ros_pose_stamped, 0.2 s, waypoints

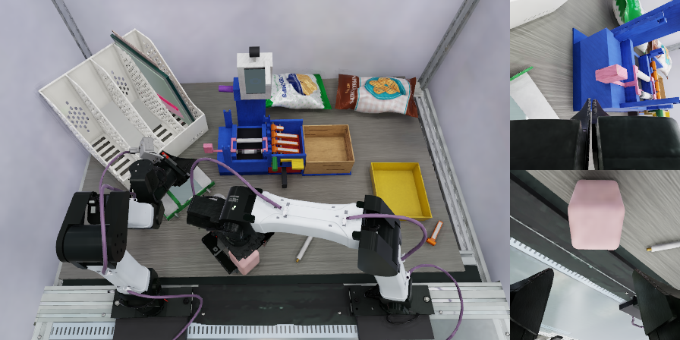R 90 55 135, 6 7 -100, 67 -74 -1, 85. L 378 215 100, 89 -38 -25, -4 -62 79, 0. Camera -140 21 964, 49 2 -87, -1 -100 -2
right_pose: {position: {x: 0.0904, y: 0.0551, z: 0.1353}, orientation: {x: -0.932, y: -0.361, z: -0.042, w: 0.020}}
right_gripper: {position: 0.0850}
left_pose: {position: {x: 0.3779, y: 0.2150, z: 0.1003}, orientation: {x: 0.762, y: 0.215, z: 0.477, w: 0.382}}
left_gripper: {position: 0.0000}

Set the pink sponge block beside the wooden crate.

right_pose: {position: {x: 0.0961, y: 0.0549, z: 0.1234}, orientation: {x: -0.936, y: -0.348, z: -0.054, w: 0.010}}
right_gripper: {position: 0.0856}
left_pose: {position: {x: 0.3812, y: 0.1913, z: 0.1104}, orientation: {x: 0.725, y: 0.103, z: 0.510, w: 0.452}}
